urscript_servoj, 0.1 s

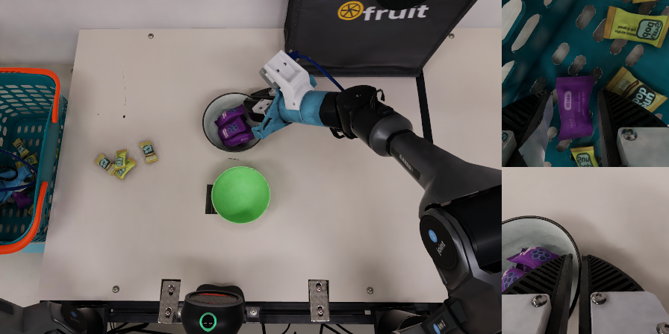R joints 16 114 -66 80 31 -95, 429 -23 202, 39 65 -65, 76 -63 -18, 7. L joints 43 127 -59 -9 14 16, 276 546 18, 17 13 -98, 60 -80 0, 39. Camera 109 -25 847, 27 1 -96, 0 -100 -1
servoj([0.2722, 1.9914, -1.1571, 1.3970, 0.5411, -1.6563]) # right
rq_move(236) # right
servoj([0.7484, 2.2235, -1.0312, -0.1529, 0.2452, 0.2794]) # left
rq_move(149) # left

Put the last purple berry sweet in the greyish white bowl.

rq_move(255) # right
servoj([0.7472, 2.2299, -1.0295, -0.1532, 0.2496, 0.2815]) # left
rq_move(150) # left
